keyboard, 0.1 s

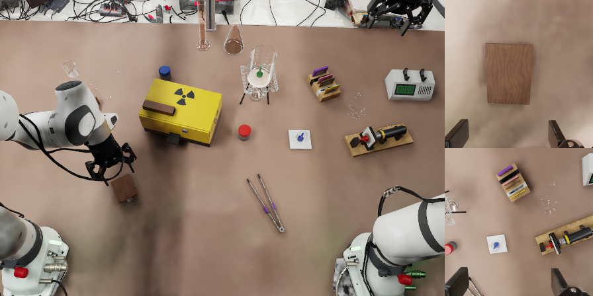R 468 732 728, -9 99 -8, 98 8 -16, 88. L -306 1079 417, 22 90 -38, 86 1 52, 85. Camera 1184, 2 90 44, 100 -2 0

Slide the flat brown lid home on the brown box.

L> x1
